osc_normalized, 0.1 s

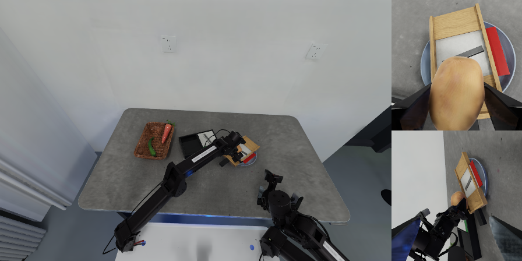R 213 -271 213, 92 -7 -40, -39 5 -92, 87. L 443 -200 102, 49 -46 -74, -82 -53 -21, 60. Camera -97 34 851, 67 -1 -74, 2 -100 3

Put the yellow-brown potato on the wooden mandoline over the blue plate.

[0.000, 0.000, 0.000, 0.000, 0.000, 0.000, -1.00, -0.004, -0.002, -0.005, 0.000, 0.000, 0.000, 0.55]
